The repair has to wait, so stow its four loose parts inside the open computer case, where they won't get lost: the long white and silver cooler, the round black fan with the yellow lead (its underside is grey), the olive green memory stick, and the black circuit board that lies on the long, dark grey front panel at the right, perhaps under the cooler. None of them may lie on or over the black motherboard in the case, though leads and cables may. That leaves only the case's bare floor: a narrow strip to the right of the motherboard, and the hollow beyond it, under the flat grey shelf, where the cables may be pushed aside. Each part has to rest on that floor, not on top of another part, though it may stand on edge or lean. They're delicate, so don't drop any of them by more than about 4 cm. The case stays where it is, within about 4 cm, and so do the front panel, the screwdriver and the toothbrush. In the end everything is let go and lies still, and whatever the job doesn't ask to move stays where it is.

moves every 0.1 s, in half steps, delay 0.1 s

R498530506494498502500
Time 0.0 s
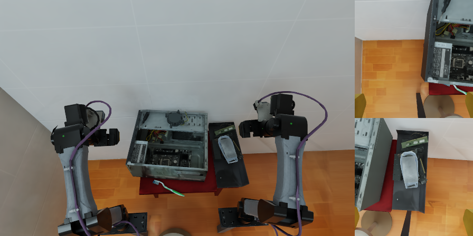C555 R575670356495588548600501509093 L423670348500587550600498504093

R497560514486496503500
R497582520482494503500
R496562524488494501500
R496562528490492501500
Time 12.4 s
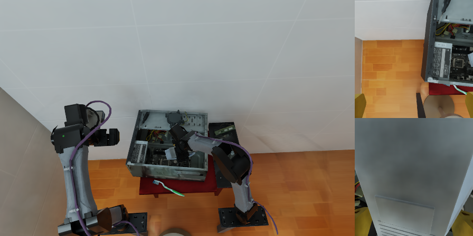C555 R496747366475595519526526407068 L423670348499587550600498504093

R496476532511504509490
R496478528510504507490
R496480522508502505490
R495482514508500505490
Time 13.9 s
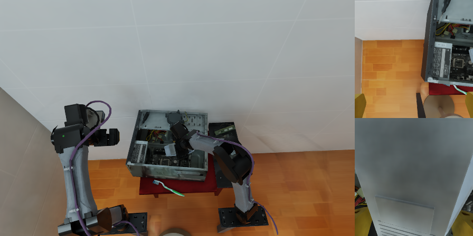C555 R496744370472593525523531408068 L423670348499587550600498504093

hold
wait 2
R496520506506496504490
R489538511511492509490
R492558525517496515490
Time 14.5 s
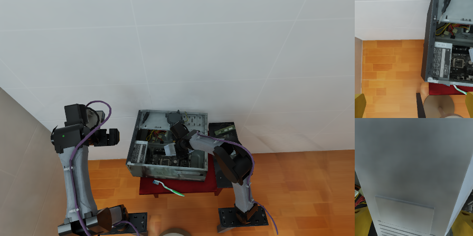C555 R495745370470592527523534409068 L423670348499587550600498504093

R495570540519500519490
R498566556519504519490
R499564562517504517490
R502562556513504511490
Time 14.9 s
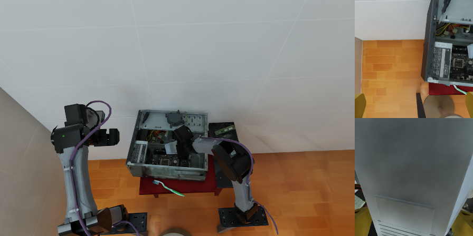C555 R496751377463586536515544411068 L423670348499587550600498504093

R506558549512504507490
R511556543510506501490
R515556539506508496490
R525558540505512488490
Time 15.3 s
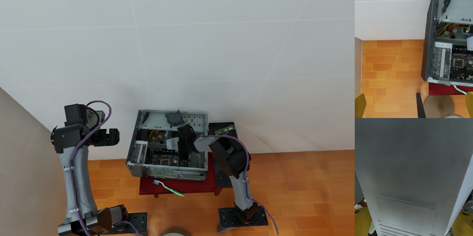C555 R497755383461582541510548413068 L423670348499587550600498504093

R533556545505516482490
R527546540505514482490
R527542536506514478490
R532542534504514474490
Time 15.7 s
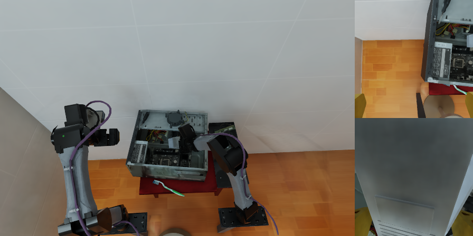C555 R499758387465583543508549413068 L423670348499587550600498504093

R537544537504516470490
R542542535506516468490
R547540536509518467490
R551538536510518467490
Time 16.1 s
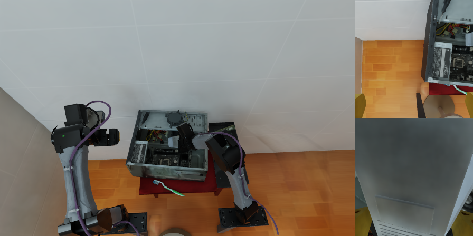C555 R499760389469585543509548412068 L423670348499587550600498504093

R555538538511520465490
R559538539511522463490
R557536536511520465490
R558532532510518469490
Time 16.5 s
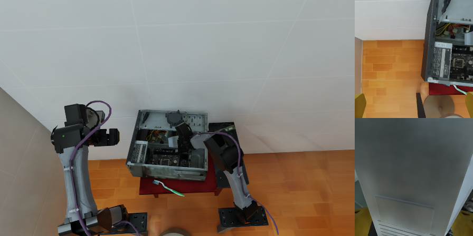C555 R499761390473585544509548413068 L423670348499587550600498504093

R558530530510518471490
R558528530510518471490
R558528530510518471490
R558528530510518471490
R556526526510516473490
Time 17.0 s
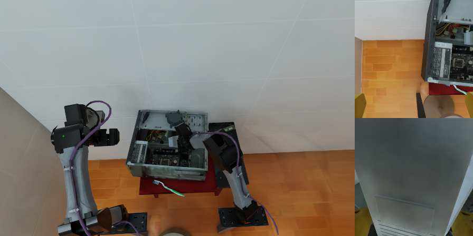C555 R500762391476586546509549413068 L423670348499587550600498504093

R546520524508514477490
R523522508501506486490
R502518494499498492490
R493512487496494498490
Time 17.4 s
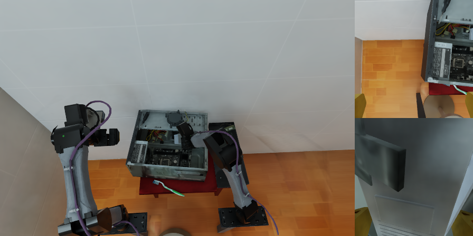C555 R508764396489585552507552415068 L423670348499587550600498504093

R491508487496494500490
R493506489
R493506489
R493506491
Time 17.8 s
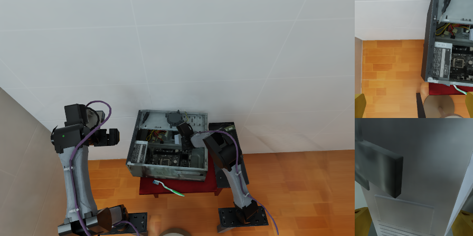C555 R508764395489585551508552415068 L423670348499587550600498504093

R493506491
R493504491
R493504491
R492504493
R494504494
R494504494
R494504494
R494504494
R496504494
R496504494
R496504494
R496502496500500500514
R496498498500500500509
R496492496514504495500
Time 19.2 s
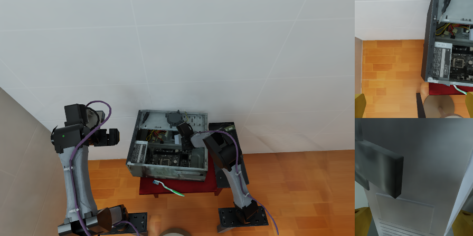C555 R507763396488584552508553416078 L423670348499587550600498504093

R501492488525508488494
R512492497537516485483
R523492510543522483486
R530494528543526483482
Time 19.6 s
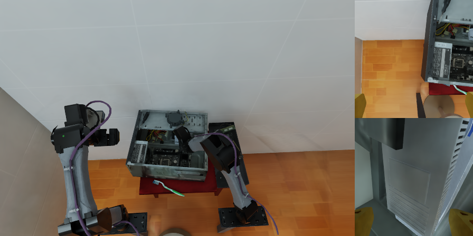C555 R504762394492578563512563423060 L423670348499587550600498504093

R539498543541530485487
R546500556537532483483
R550494560535534485490
R544484553529530486495
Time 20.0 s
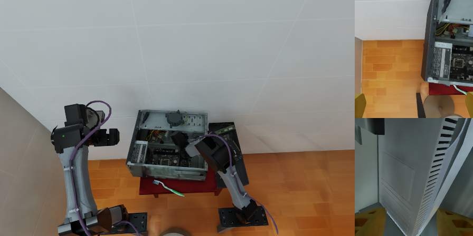C555 R504765397501569573511572432038 L423670348499587550600498504093

R540478551527528488500
R541482547523526488500
R541484547523524488500
R541486545521524488500
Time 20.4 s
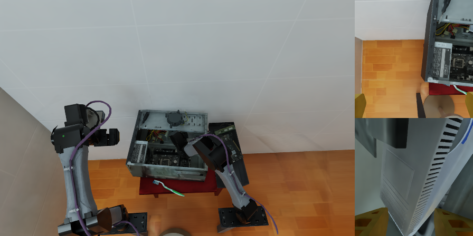C555 R505764401506564577510576436037 L423670348499587550600498504093

R543488543521524488500
R543490541519524487500
R544490535517522489500
R544492527513520489500
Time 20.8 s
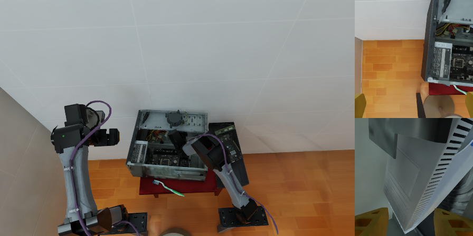C555 R505764404510560580509579439037 L423670348499587550600498504093

R544492523511518491500
R543494521511518491500
R543494521511518491500
R541494519511516491500
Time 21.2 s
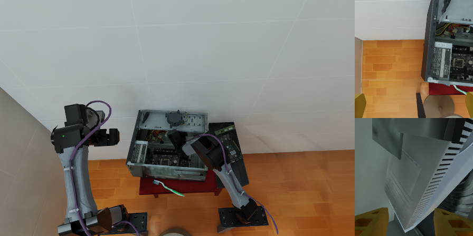C555 R505764404510559580509579440037 L423670348499587550600498504093

R541494519509516491500
R537494517509514493500
R533496512507512492500
R529496510504510494500
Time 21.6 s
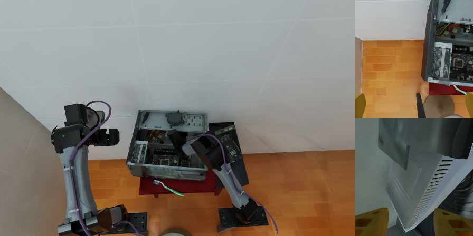C555 R507763405514556581509581442037 L423670348499587550600498504093

R521498508502508496500
R514498505
R508498503
R506498502
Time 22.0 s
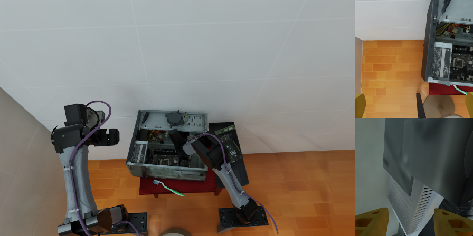C555 R509763406517555582509582443037 L423670348499587550600498504093

R506498502
R497494480496494506500
R491492457489484513500
R479486432481476517500
R462478411471468518500
R443470404463464517500
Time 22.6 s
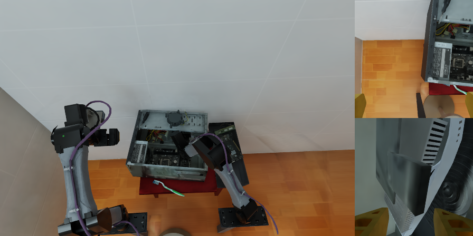C555 R512764399513561578510577438037 L423670348499587550600498504093

R431460401459462515500
R427448406461464511500
R431446407459464507500
R443450409460466501500
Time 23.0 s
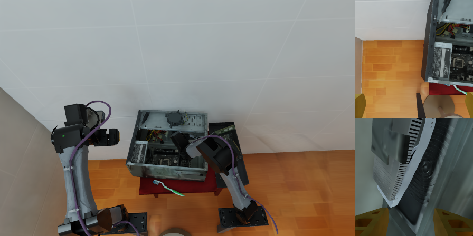C555 R507759391504571570517569429037 L423670348499587550600498504093

R450448412458466497500
R450432418460462495500
R450416422462460493500
R455396426465456489500
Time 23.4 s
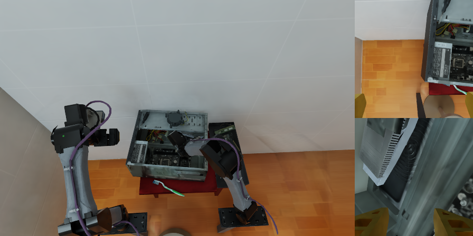C555 R503752384502583556530553421037 L423670348499587550600498504093

R461384429467452486500
R469378426467448482500
R476376422466448477500
R471374430472444478500
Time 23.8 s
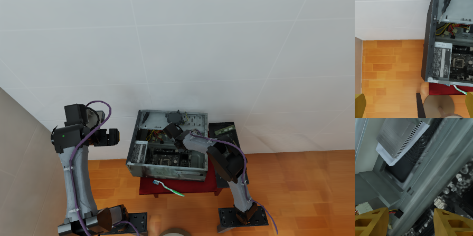C555 R500737382502587549550541424037 L423670348499587550600498504093

R468370439476440478500
R459380459480438478500
R450388476484438479500
R447424488484438477500
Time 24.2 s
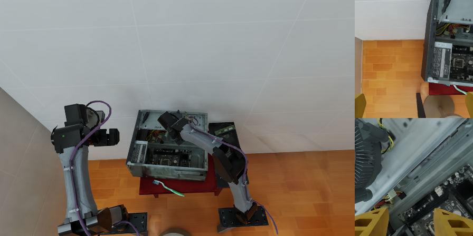C555 R495717385500587549567536435037 L423670348499587550600498504093

R453476488478438470500
R470516470474450472500
R483524457477422458500
R490512449480392448500
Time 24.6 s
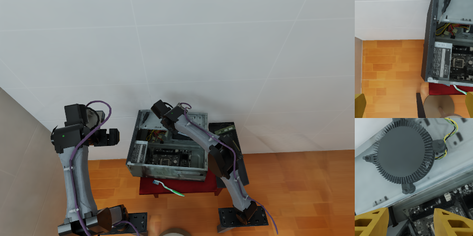C555 R491715389503589546589519458037 L423670348499587550600498504093

R485498455484364441500
R481494458487350437500
R477494462487342435500
R477494462487338433500
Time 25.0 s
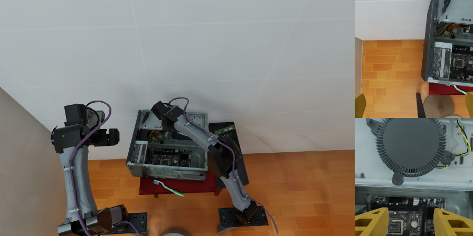C555 R491715388504590544599489512037 L423670348499587550600498504093

R477494462487336433500
R475492464487336433500
R475492464487336433500
R475492464487336433500
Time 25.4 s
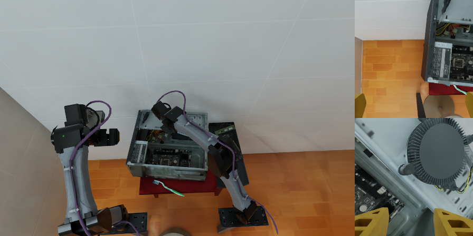C555 R492715387505590544555461574037 L423670348499587550600498504093

R473494464487334433500
R473494464487334433500
R473494464487334433500
R473494464489334433500
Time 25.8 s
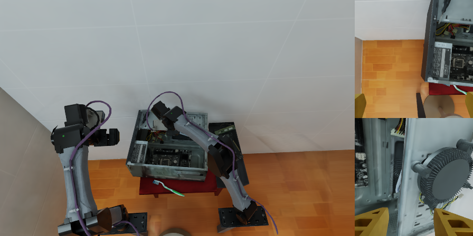C555 R492715387506590544465461585037 L423670348499587550600498504093

R465498479488366449500
R461500491489400465500
R458502499490430479500
R465508485487452487500
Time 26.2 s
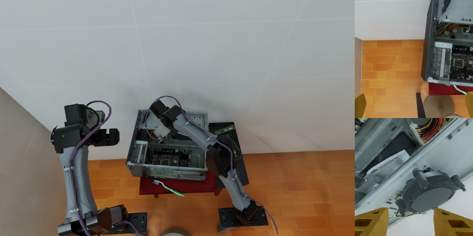C555 R489715391504588546426471561037 L423670348499587550600498504093

R473512480485462491500
R476510478484468493500
R475508480486472497500
R476510478486474497500
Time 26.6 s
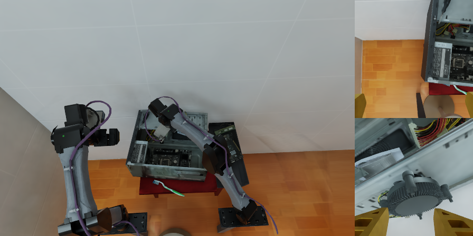C555 R488716393504588547417477550037 L423670348499587550600498504093

R476512478484476497500
R473512480486476499500
R476512476486478499500
R480510468484484501500
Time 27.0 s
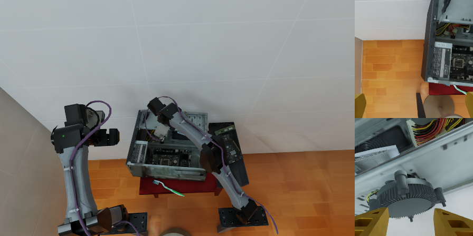C555 R487717395504588547412481544037 L423670348499587550600498504093

R480506468486488505500
R480504466486490505500
R481504464485490507500
R481504464485492507500
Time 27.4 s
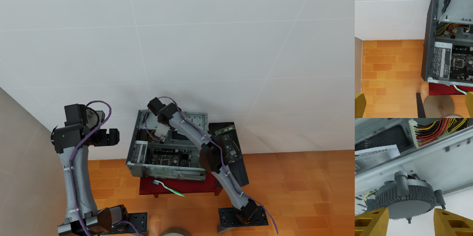C555 R487718395504589546411483542037 L423670348499587550600498504093

R482502469487492507500
R486500473490494505500
R489498481492496503500
R493496487
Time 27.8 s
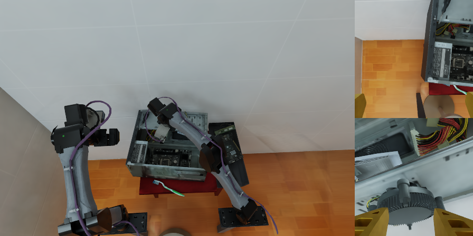C555 R486719393502591541411483541037 L423670348499587550600498504093

R493494491
R492492497
R492492499
R494492502
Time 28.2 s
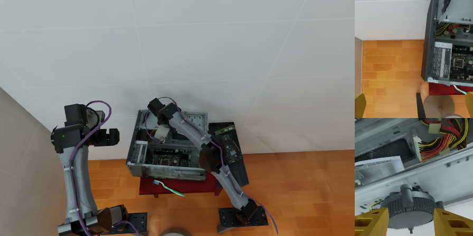C555 R485719392502592540410484541037 L423670348499587550600498504093

R496494504
hold
R502504502
R502508502
